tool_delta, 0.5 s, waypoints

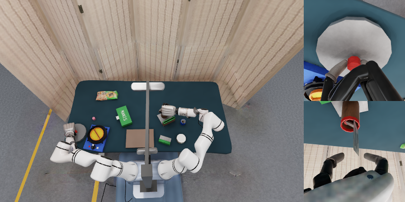R 120 1200 615, -15 70 70, -98 1 -22, 44, tips 13 90 128, 5 129 152, -8 78 94, -25 81 77, -43 76 77. L -616 1353 473, 27 96 11, -39 0 92, 25, tips 19 95 118, 44 116 141, 34 76 79, 51 74 70, 61 80 51. Camera 1396, 1 87 49, 100 -1 0

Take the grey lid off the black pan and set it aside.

R501499500500500500497 L499501501500500500520t502498504i500507502
